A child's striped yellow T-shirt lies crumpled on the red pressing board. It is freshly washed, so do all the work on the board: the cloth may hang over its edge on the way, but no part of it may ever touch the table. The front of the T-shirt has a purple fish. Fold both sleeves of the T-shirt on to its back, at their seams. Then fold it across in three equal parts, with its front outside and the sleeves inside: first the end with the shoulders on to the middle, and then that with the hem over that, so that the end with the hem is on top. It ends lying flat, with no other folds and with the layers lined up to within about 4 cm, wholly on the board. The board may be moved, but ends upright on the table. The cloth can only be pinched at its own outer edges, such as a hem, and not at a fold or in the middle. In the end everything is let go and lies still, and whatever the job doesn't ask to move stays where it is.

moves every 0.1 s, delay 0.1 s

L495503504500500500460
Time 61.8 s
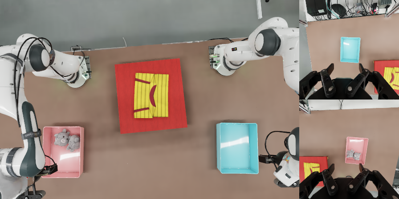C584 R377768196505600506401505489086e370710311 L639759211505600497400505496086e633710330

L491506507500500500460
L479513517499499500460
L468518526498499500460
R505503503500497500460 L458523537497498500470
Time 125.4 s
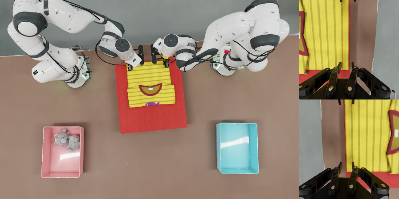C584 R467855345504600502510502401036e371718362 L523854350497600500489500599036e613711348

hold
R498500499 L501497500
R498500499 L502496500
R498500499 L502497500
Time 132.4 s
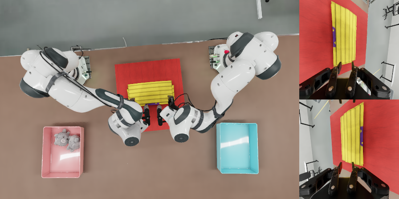C584 R473834281495579561508561421036e392716298 L529834285492579561491439578036e607719318

R502509498 L501506500
R503505498 L500502499
R504502499
R504500500 L500499498
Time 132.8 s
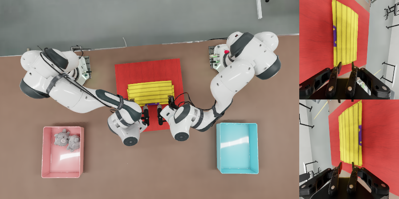C584 R472836280496579561508561421036e392716298 L530836285491580560490439579036e607719318

R504498500 L500499498
R505497500
R504497500
R503497500
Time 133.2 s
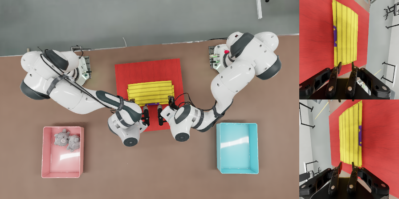C584 R473837280496579562508562422036e392717297 L530836285491579560491439579036e607719318

R501498501
hold
R500499502
R499499502
R500499502
R500499502
R500499502
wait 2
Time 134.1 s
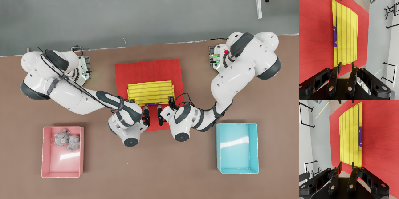C584 R473837280496579562509562422036e393717296 L530836285491580560491439579036e607719318

hold
hold
hold
R493495499496501500500 L507496501497500499500
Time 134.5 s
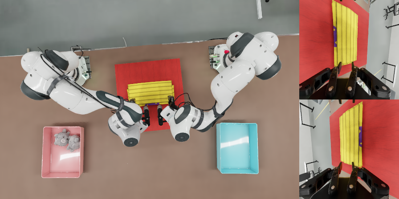C584 R474836280496578562509562422036e392716298 L530836285491580560491439579036e608718319

R486491498493501500500 L514491502494500499500
R468479496484501500500 L532480503486500497500
R450469494476501499500 L548470504478499496500
R431458493466500499500 L565458507470498496500
R417451492460500498500 L575450512464498496500
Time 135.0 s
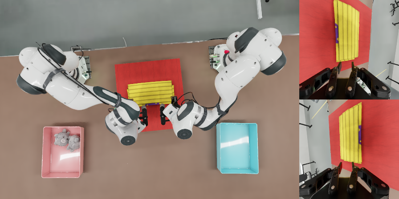C584 R469832279497583556508556417036e389714306 L536832283494586551491449585036e613715325

R413451493458500497500 L578450515464498496500
R414455493459500497500 L576454516465497497500
R429467493466501497500 L561467514471497498500
R444477494472500497500 L547479509477497499500
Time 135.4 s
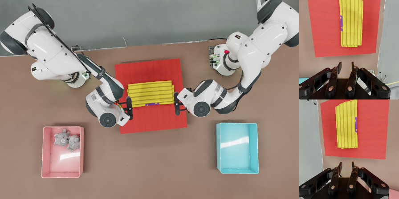C584 R447815277497598522509522403036e374712345 L558814286500598518490482598036e635709354

R464490494481499497500 L529492504485498500500
R478498493488499498500e478516531 L516500499491498500500
R487502493493499498500 L508504496495498500500
R491503492496499499500 L503505495497498500500
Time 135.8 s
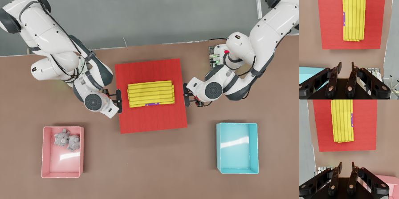C584 R440812277499600509508509401036e366718363 L564811288500600507490493599036e645712368

R492502492496499499500 L502504495497498500500
R493502493496498500500 L501503495497498500500
R493502495496498500500 L501502497
R494501497497498501500 L501501498
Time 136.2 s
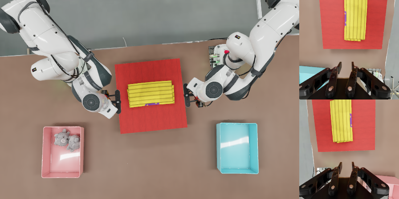C584 R439813276501600508508508401036e365718363 L565812287500600506489494599036e645712368

R495499498
R496498499
R498497499
R498498500
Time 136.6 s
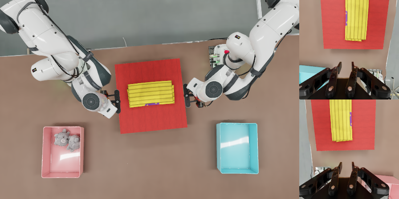C584 R438813275500600507510507401036e364718363 L565812287500600505488495599036e645712368

R499499500
hold
hold
hold
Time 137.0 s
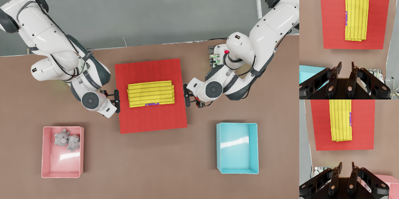C584 R438813275500600505510505401036e364719364 L565812287500600505488495599036e645712368

hold
hold
hold
hold
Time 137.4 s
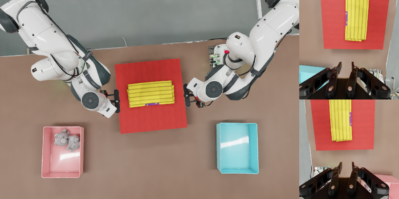C584 R438813275500600505510505401036e364719364 L565812287500600504488495599036e645712368

hold
hold
hold
hold
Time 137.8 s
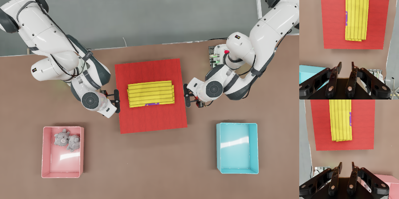C584 R438813275500600505510505401036e364719364 L565812287499600504488496599036e645712368

hold
hold
hold
hold
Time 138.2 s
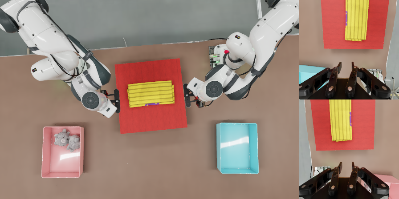C584 R438813275500600505510505401036e364719364 L565812287500600504488496599036e645712368

done
